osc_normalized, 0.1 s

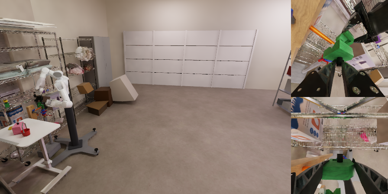R 399 -106 80, 26 -16 -95, -51 -86 0, 68. L 298 -18 61, 49 -75 -44, -32 -63 71, 16. Camera -412 2536 1026, -32 -88 -35, -94 35 0

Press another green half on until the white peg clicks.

[0.000, 0.000, 0.000, 0.000, 0.000, 0.000, 0.39, -0.001, -0.025, -0.031, 0.008, 0.010, -0.032, 1.00]
